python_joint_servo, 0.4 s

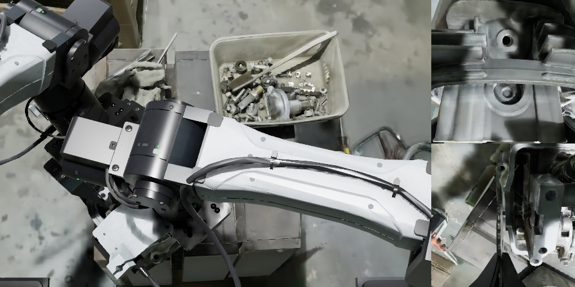R joints 74 112 102 -84 0 -58, 101 31 140, -1 -6 -100, 75 66 -5, 3. L joints -30 95 62 -69 37 -71, 156 104 97, -44 -44 -78, 71 -71 0, 85. Camera -61 38 941, 29 -6 -95, -1 -100 5
right.servo_j([1.285, 1.959, 1.783, -1.458, 0.009, -1.008])
right.gripper.move(0.003)
left.servo_j([-0.524, 1.660, 1.082, -1.199, 0.640, -1.244])
left.gripper.move(0.085)

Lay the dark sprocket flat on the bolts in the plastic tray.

right.servo_j([1.196, 1.743, 1.658, -1.246, 0.098, -1.151])
right.gripper.move(0.000)
left.gripper.move(0.077)
